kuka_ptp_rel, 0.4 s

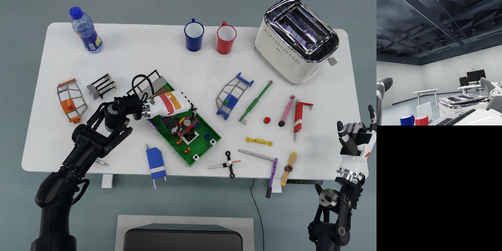R joints 1 -13 102 78 -39 -4 12, 463 -467 256, 78 35 52, 48 -86 -15, 105, tips -6 68 201, -8 195 210, -16 119 145, -37 123 145, -55 128 144. L joints -59 10 -35 -49 114 -22 -31, 463 5 131, -32 -41 -86, 68 -73 9, 31, tips -16 118 185, -11 177 185, 1 134 131, 21 141 129, 39 150 128. Camera 182 -12 1023, 29 1 -96, 4 -100 0

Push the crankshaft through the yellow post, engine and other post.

R: GRIP(104.4)
L: PTP_REL {A1 -0.51, A2 0.64, A3 -0.17, A4 -0.19, A5 -0.29, A6 -0.62, A7 -0.40}
L: GRIP(38.8)
L: SET_index({index_x -0.1, index_y 0.9, index_z 0.3})
